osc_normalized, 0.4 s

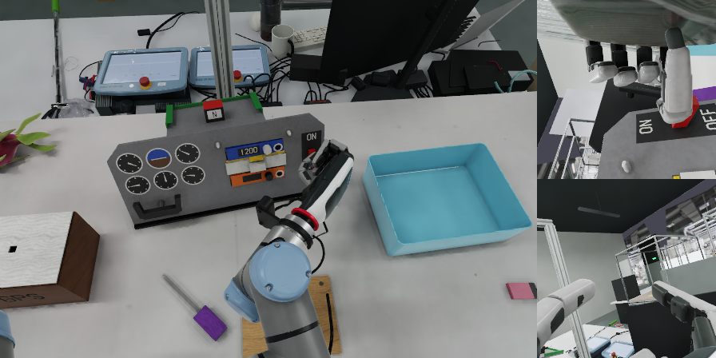R 729 -806 451, 70 59 40, 71 -65 -27, 56, tips -4 65 239, -3 144 228, -24 81 150, -42 83 144, -64 89 139. L 681 -184 142, 93 15 -34, 16 -99 0, 0, tips 8 116 217, 3 129 219, 18 91 151, 38 92 152, 53 88 140. Camera 216 -44 794, 53 -4 -85, -6 -100 1

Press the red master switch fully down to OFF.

[0.000, 0.000, 0.000, 0.000, 0.000, 0.000, -0.18, 0.000, 0.000, 0.000, 0.000, 0.000, 0.000, 0.000, 0.000, 0.000, 0.000, 0.000, 0.000, 0.000, 0.000, 0.000, -0.010, 0.000, -0.028, 0.000, 0.000, 0.000, 1.00, 0.000, 0.000, 0.000, 0.000, 0.000, 0.000, 0.000, 0.000, 0.000, 0.000, 0.000, 0.000, 0.000, 0.000, 0.000]
